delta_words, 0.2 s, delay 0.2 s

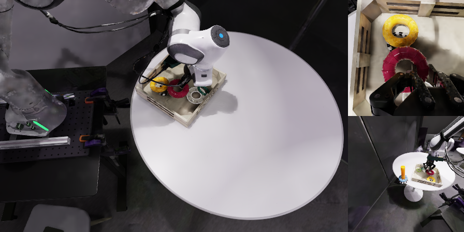R 37 771 552, -28 94 20, 58 0 82, 30. Camera 826, 0 89 45, 100 0 0

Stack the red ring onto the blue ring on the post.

R right 21 down 3 away 57 cw 16 close 22
